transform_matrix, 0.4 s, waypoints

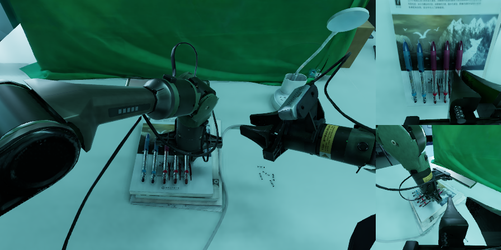R 336 -88 171, 58 72 -39, 78 -63 -1, 35. L 340 40 50, 15 2 -99, 1 -100 -2, 17. Camera 5 53 518, 68 -2 -73, 2 -100 4
right matrix: 0.254 0.776 0.577 0.336 0.299 -0.630 0.716 -0.088 0.920 -0.009 -0.392 0.171; gripper: 0.035
left matrix: 0.989 0.009 0.151 0.340 0.007 -1.000 0.018 0.040 0.151 -0.017 -0.988 0.050; gripper: 0.017

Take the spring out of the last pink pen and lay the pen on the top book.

right matrix: 0.254 0.776 0.578 0.336 0.298 -0.631 0.716 -0.088 0.920 -0.010 -0.392 0.171; gripper: 0.036
left matrix: 0.989 0.008 0.149 0.346 0.006 -1.000 0.015 0.061 0.149 -0.014 -0.989 0.093; gripper: 0.015
